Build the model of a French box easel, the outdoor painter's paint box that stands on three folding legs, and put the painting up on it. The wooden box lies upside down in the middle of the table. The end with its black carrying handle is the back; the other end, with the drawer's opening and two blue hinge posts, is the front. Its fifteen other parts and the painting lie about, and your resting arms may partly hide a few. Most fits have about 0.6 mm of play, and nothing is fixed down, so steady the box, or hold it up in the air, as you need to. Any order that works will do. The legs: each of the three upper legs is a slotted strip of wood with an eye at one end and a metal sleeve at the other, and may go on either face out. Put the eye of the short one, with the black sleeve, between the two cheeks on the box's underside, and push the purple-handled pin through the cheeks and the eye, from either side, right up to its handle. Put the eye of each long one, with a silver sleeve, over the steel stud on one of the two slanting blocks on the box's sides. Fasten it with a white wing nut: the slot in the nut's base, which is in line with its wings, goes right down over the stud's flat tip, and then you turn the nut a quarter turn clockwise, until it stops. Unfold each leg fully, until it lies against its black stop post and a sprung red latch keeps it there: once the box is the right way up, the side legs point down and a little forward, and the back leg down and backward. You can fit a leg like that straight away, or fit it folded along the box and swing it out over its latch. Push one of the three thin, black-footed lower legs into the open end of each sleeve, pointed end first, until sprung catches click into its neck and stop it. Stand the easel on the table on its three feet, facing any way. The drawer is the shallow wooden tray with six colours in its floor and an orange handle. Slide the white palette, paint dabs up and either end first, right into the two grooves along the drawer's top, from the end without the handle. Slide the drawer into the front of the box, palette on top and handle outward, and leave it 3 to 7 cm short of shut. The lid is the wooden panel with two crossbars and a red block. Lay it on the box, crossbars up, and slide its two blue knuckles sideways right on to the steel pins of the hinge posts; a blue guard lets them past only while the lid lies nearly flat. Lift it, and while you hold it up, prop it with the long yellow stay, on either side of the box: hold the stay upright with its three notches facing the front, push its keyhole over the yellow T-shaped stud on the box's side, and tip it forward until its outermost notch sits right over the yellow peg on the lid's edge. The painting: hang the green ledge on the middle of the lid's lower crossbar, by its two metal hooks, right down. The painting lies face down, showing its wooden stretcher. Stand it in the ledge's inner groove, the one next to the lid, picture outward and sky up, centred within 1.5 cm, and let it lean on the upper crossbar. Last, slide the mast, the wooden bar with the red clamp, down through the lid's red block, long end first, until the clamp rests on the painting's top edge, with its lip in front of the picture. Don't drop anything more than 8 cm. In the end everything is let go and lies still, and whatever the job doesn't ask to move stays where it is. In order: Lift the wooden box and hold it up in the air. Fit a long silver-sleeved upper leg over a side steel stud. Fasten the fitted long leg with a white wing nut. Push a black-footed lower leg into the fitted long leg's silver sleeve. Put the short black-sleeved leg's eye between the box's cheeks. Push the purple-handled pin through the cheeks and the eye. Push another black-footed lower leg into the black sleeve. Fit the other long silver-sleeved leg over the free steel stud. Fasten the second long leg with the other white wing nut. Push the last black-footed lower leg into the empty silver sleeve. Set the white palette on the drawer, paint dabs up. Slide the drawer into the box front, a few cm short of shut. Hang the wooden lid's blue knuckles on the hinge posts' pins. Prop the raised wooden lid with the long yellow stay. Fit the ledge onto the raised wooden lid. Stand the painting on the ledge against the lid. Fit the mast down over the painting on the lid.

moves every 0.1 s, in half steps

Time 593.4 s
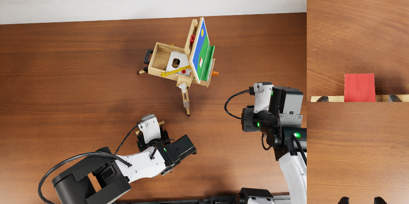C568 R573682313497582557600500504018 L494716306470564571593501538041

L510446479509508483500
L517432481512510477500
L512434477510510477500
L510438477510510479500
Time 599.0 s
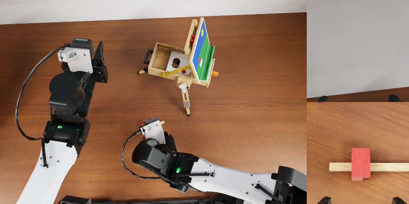C568 R498702298473570566593500537042 L461640343511506599599498489041

L496456502512504503500
L496458504512504501500
L496460504510504501500
L496460504510504501500
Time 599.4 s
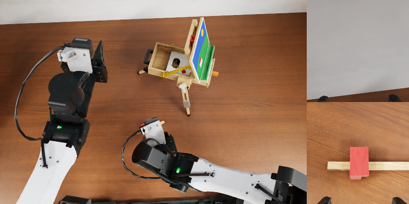C568 R498702298474570566593500537042 L461639343511505599599499489041

L496460504510504501500
R496498500 L498472502508504501500
R496498502 L500486502
R498496502 L500494500
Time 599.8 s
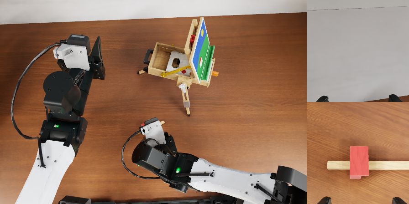C568 R498703298474570566593499537042 L461635343513501599599500487041

R498496502
R496496502
R496496502
R496496502
R492516521
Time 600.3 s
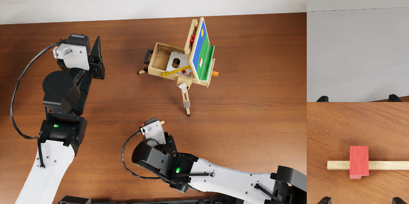C568 R497703299473570566593500537042 L461634343514501599599500486041

R487534535
R490538531
R496540526
R494534525
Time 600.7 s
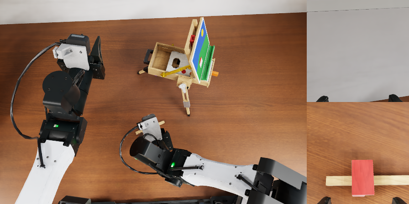C568 R495708303473569567593501536042 L461634343514501599599500486041

R494534523
R495532518
R495524514
R495520512
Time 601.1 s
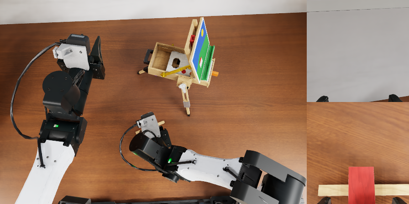C568 R494712306474570567593500537042 L461634343514501599599500486041

R495518512
R497514510
R497514508
R497516508
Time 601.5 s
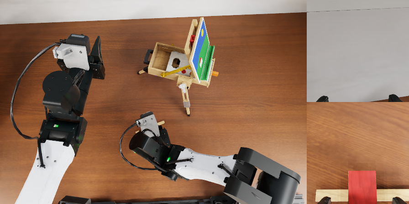C568 R494714307474570567593500537042 L461634343514501599599500486041

R497516508
R500512506
R500506504
R500502504
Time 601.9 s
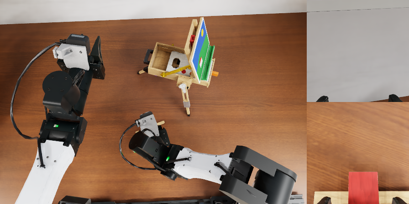C568 R494716308474570566593500537042 L461634343514501599599500486041

R500504504
R500504504
R500504502
R500504500
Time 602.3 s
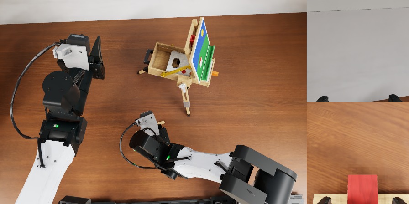C568 R493716308473570566593500538042 L461634343514501599599500486041

hold
hold
hold
hold
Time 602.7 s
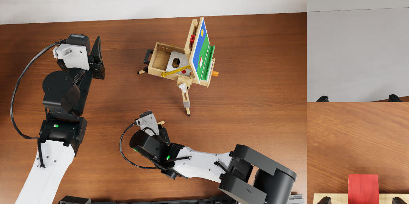C568 R493716308473570566592500538042 L461634343514501599599500486041

R502500500502500500460
R502500500502500500460
R504502498500500500482
R504504498500500498482
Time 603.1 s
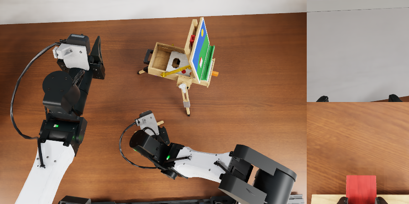C568 R493716308472570566592500538020 L461634343514501599599500486041

R504504498500500498482
R504504498
R504502498
R504502498
R504504498
R504502498
R504502498
R504502498
R504502498
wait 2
R502482500 L527492488500506500500
R502462500 L554486478500514500500
R498450502 L562482473500516498500
R505428510503502508490 L572484472500520498500
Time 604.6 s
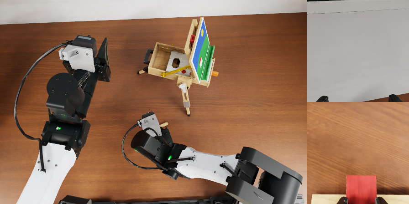C568 R497715306477573564592495539020 L467632341519500598598500481041

R513408515505502514490 L572492476500520498500
R520388521507502517490 L578500476498522500500
R507412517507500515490 L557504484498516500500
R513424511503498514490 L559504481498516500500
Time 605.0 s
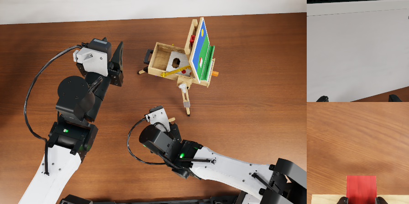C568 R503704308477571566593497536020 L477632338529500596596500471041

R525428506501498512490 L567506479498518500500
R535410507501500516490 L580506474498522500500
R517426507503500516490 L557506482498516500500
R520432504501500518490 L557508482498514500500
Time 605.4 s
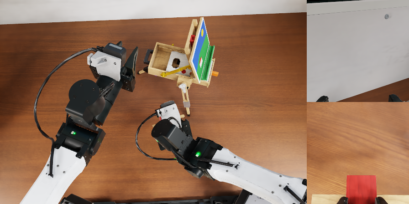C568 R510695308476571566594500534020 L486632335538500593593500462041

R528432500499502518490 L565510479498518500500
R540414501502504522490 L578512472498522500500
R520428502504500520490 L557516482496516500500
R520430500502502522490 L559520481496516500500
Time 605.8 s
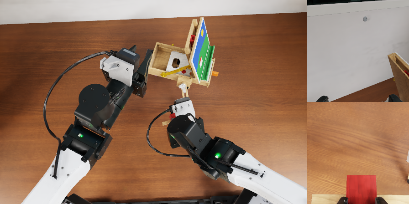C568 R518687308475571566595505530020 L495631331546499589589500454041

R528428498500504524490 L566524477496518500500
R538408499502508532490 L580526470494522500500
R516416503504506530490 L559530479494516502500
R512414503505508534490 L535528491494508502500
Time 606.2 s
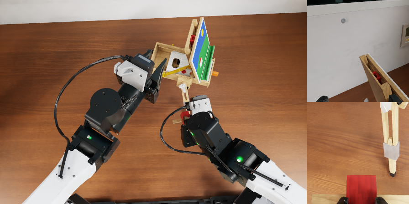C568 R526680307474569567596512525020 L503631327553498585585500447041

R518410503503512538490 L518526497494504502500
R520410502503512540490 L516526497492504503500
R515396507505514546490 L516526499494502502500
R515396509504516550490 L516526499494502502500
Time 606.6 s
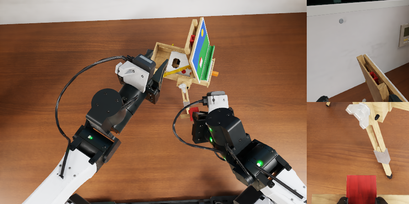C568 R532671307470565570595526516020 L505631327554498584584500446041

R513390513504518554490 L512524499494502502500
R509386517504518558490 L504518500
R504388522504518558490 L500514500
R500390524504518558490 L500516500
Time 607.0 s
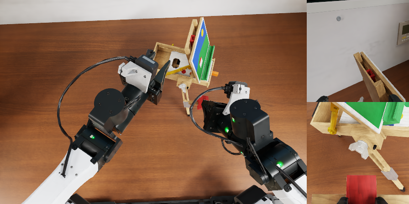C568 R537659311467557575588547503020 L505632327555499584584500445041

R496388530504516558490 L500514500
R495386540505516560490 L500510500
R494386549506514558490 L500504500
R492396551504512556490
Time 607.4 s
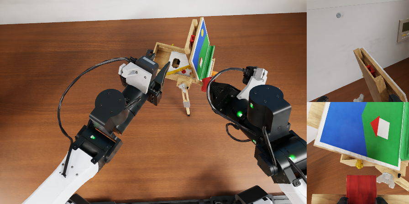C568 R539646319463547580573568494020 L505634327555500584584500445041

R491414535505506546490
R491418539505504544490
R492408547507506544490
R492410549507504540490
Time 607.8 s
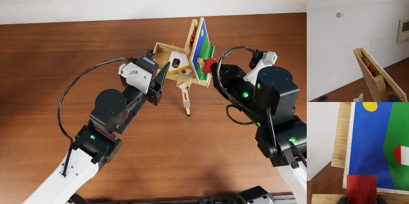C568 R539638328461540583559580489020 L505634327555500584584500445041

R492418553507504540490
R493420561507504540490
R493420563507504540490
R493434543506500530490
